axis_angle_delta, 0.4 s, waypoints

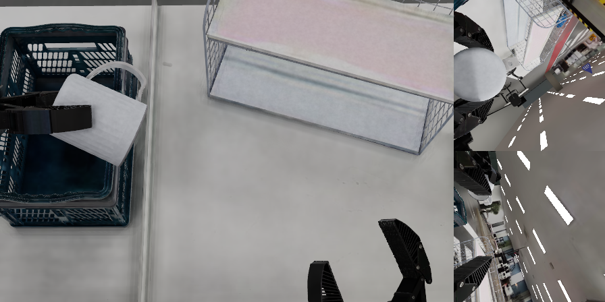R 310 -148 305, 84 37 40, 50 -81 -29, 102. L 467 153 321, 7 -99 -12, -61 -13 78, 82. Camera 149 -2 932, 39 -1 -92, -3 -100 0

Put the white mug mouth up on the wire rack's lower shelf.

right position: 1.6 5.4 -1.2; rotation: 0.54 -0.31 0.78 21.6
left position: -5.0 -10.3 2.1; rotation: -0.77 0.63 0.07 28.8; gripper: 4.1
